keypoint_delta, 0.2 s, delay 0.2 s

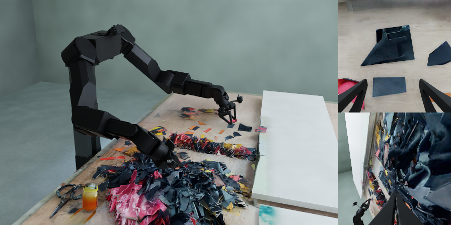R 42 693 1338, 71 65 28, -61 76 -23, 1. L 338 774 2003, 46 86 -20, -39 0 -92, 79. Camera 812, 0 34 94, 100 0 0

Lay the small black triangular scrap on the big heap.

R493507485499505495504498498 L502510503497501498500501507
